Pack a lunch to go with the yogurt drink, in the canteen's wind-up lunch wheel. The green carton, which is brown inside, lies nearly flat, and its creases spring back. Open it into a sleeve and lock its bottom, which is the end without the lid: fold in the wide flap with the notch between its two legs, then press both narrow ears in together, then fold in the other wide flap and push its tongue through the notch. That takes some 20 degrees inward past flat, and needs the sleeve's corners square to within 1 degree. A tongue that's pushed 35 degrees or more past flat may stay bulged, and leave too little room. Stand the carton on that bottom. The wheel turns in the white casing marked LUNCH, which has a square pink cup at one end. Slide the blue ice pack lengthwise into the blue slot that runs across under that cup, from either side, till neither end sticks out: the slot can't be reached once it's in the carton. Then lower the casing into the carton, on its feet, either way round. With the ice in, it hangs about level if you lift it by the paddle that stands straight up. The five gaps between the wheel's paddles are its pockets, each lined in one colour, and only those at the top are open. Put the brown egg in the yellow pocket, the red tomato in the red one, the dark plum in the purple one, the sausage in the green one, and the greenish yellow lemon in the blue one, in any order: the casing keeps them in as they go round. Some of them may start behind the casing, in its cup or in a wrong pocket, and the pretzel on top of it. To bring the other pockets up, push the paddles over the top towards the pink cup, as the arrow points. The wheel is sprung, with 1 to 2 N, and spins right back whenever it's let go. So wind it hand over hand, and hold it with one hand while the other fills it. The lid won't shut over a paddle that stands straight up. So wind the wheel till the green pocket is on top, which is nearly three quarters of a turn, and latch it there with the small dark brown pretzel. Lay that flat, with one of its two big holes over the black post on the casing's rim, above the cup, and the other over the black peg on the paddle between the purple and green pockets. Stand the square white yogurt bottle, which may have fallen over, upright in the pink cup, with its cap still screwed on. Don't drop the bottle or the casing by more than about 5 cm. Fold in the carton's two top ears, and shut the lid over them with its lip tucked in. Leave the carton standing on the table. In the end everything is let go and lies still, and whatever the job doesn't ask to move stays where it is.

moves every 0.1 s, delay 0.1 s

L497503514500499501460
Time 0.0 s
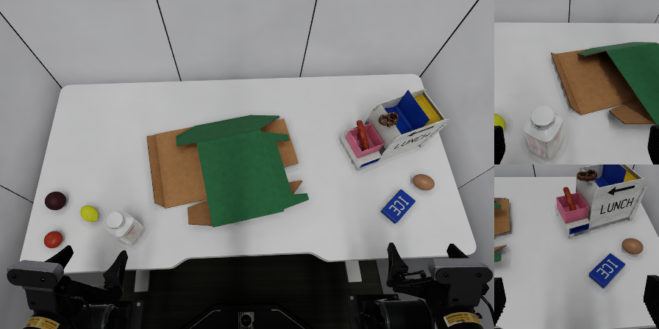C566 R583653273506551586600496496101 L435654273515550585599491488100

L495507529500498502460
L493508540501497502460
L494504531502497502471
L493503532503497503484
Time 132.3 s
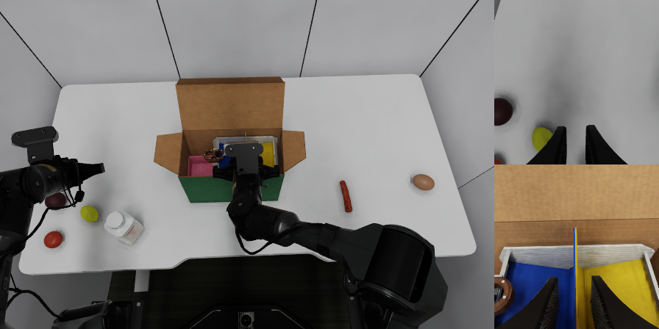C566 R503674334498553585600501501022 L411664318490585551598499519012

hold
hold
R499502500
R499502500
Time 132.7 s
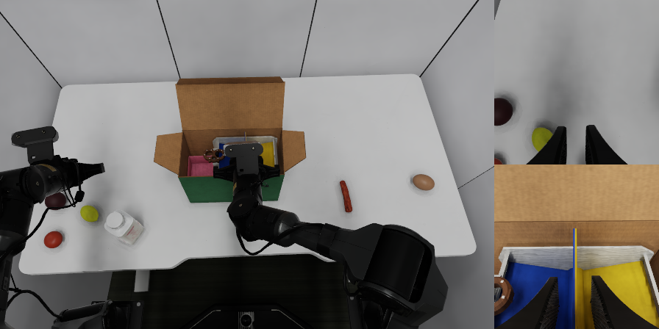C566 R503674334498552585600501502022 L411664318490585551598499519012

R499502499
R499502499
R500502500
R500502500
R499502499
R499502499
R500502499
R500502499
R499502499
R500502499
R500502499
R500502499
R500502499
R500502499
R500502499
R500502499
R500502499
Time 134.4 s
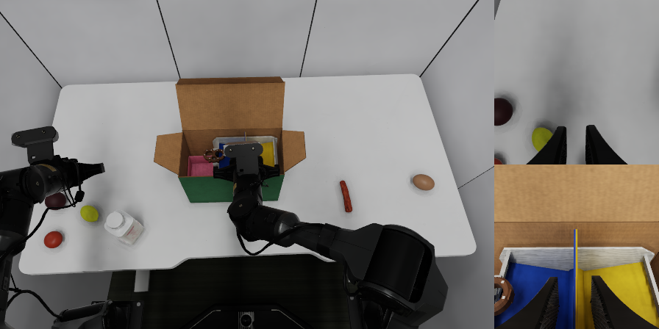C566 R503674335498552586600501503022 L411664318490585551598499519012

R500488493 L500500500500500500540
R501475487 L500500500500500500540
R503462483 L500500500500500500540
R502466487 L500500500500500500528
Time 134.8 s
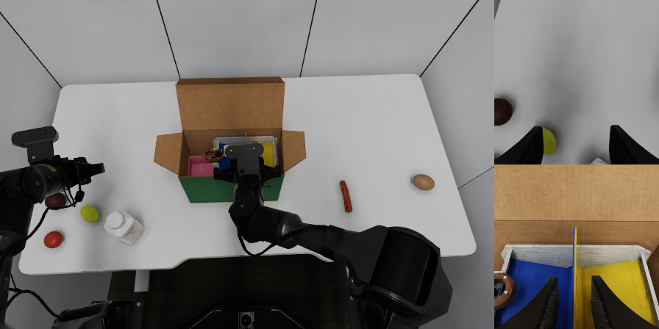C566 R503671332497553585600500504022 L411664318490585551598499519058

R514470488498499499500 L500500500500500500515
R525473487496496497500
R534474485495494496500
R525482490496496497500
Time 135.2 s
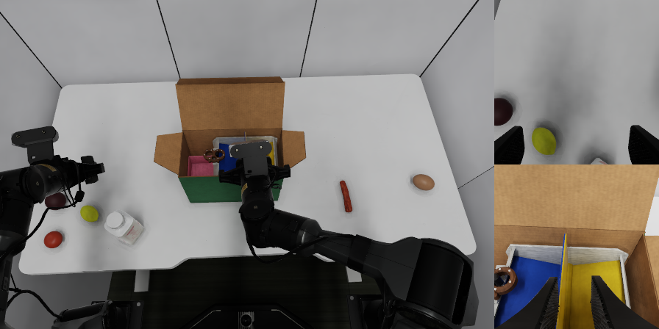C566 R510662327495556583600497508022 L411664318490585551598499519072

R525484489495495497500 L513496503
R528483487494493497500 L527493505499501500500
R535480485493492496500 L536490506498502500500
R525483489496494498500 L526492504
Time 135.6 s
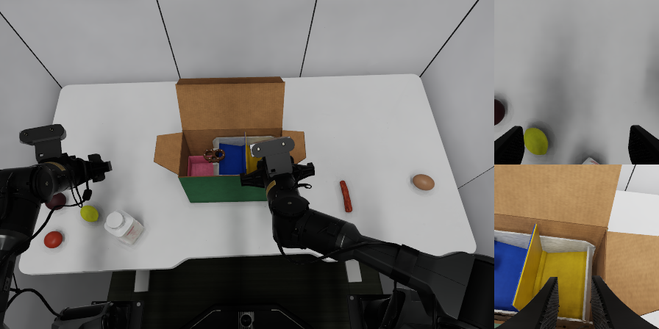C566 R520658323494562578599492514022 L418662320491585552598499518072

R526486489495494497500 L526493505498501500500
R530488488494493497500 L531493506498501500500
R537487487493491496500 L537491507497502500500
R525489490496493497500 L526494505
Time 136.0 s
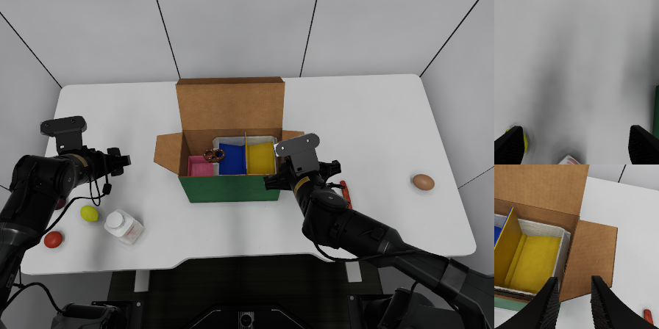C566 R532655320492568573597489522022 L429659322493586551599499515072

R525497494496493497540 L526495504498501500500
R529503498495492497540 L530494505498501500500
R537507499494491496531 L537493506497502500500
R524503499496492498512 L526495505
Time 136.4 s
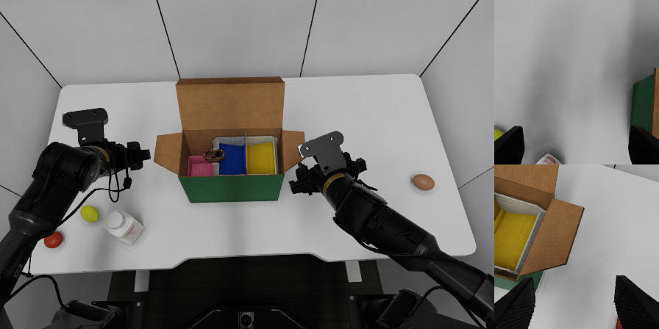C566 R543657318491574567594485530065 L439657324495587550599499513072

R522505501496492498500 L527499505498501501500
R525508503496492498500 L531502505498501501500
R531512505495490497500 L537503507498502501500
R520506504497492498500 L526503505
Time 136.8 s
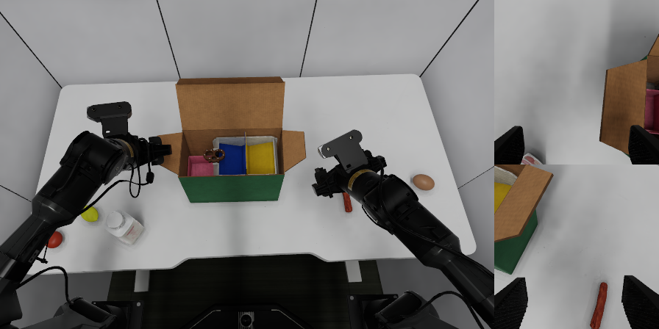C566 R554662319489579560591483538068 L450657326496587548599499510072

R520506504497492498500 L526506505498501501500
R525508506497492497500 L530510506498501501500
R532513507496491496500 L536512507498502501500
R521509506497493498500 L526509505
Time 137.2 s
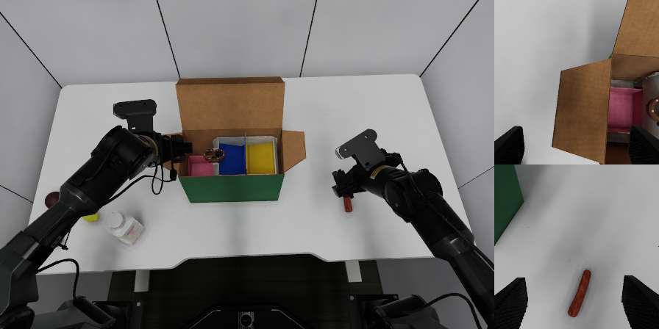C566 R564666320488583554587482546068 L460660328497588547600499508072

R521510506496492498500 L527509506499502501500
R526513507495492497500 L531510507
R532516507494491496500 L537513508499502501500
R522509505495493497500 L527510506
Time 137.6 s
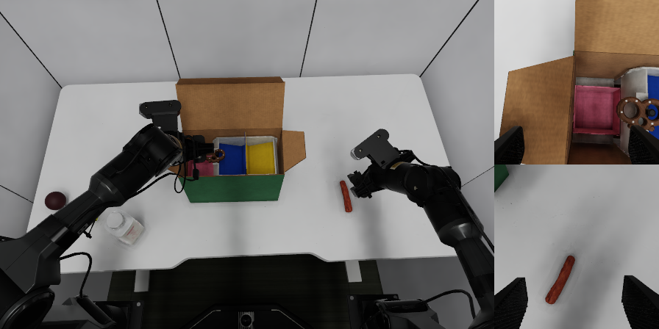C566 R573672321488587548582481554068 L470664330497589545600500506072

R523508506496493497500 L527510506499502501500
R527509508495493497500 L531510507
R533512509494491496500 L537512508499503501500
R523507508496493498500 L527510505
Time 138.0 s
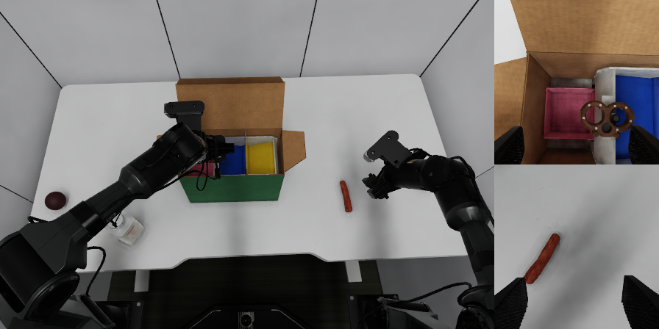C566 R583678322489591540576482562068 L480668332499590545600500504072

R524507508496493497500 L514506502
R528509509496493497500 L504502501
R535512510495491496500
R525507508496493497500
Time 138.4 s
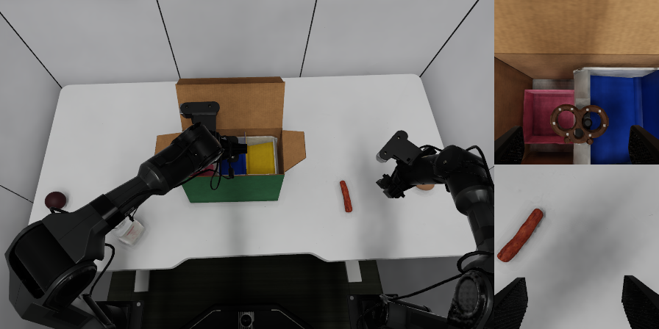C566 R593683323491594533571483569068 L484669332499590544600500502072

R525508508496493497500
R530510508495493496500
R537513508494491495500
R528509506495493496500
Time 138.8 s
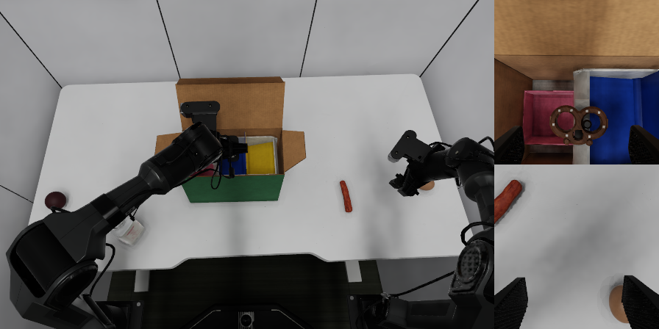C566 R603688325492596527565484574068 L484669333498590544600501502072

R528509507495492496500
R532510507494492496500
R536512508494491495500
R529509506495493496500
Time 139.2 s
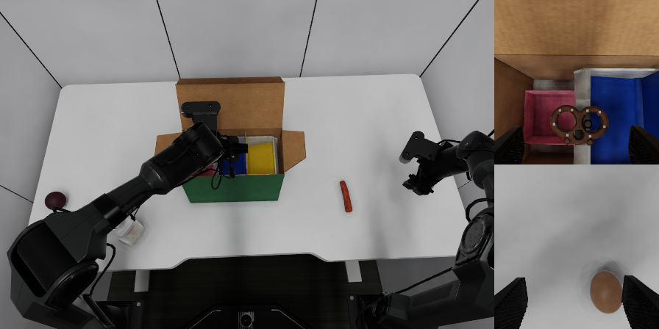C566 R613693327495598520558487580068 L484669333498590544600501502072

R524507505496494496500
R521505505496494497500
R520505505497495497500
R518503505497496498500
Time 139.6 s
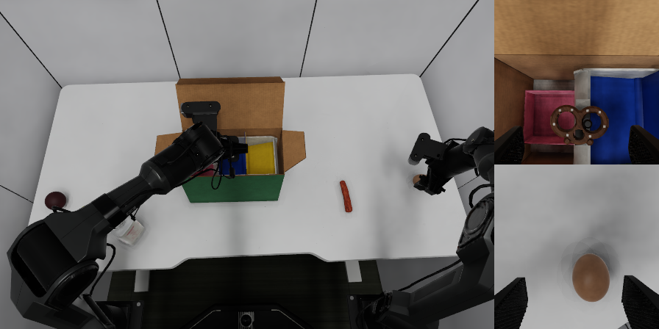C566 R620697328497599515553489584068 L484669333498590544600501502072

R515502504498496498500
R512500504498497498500
R511500504499497499500
R510499504499497499500
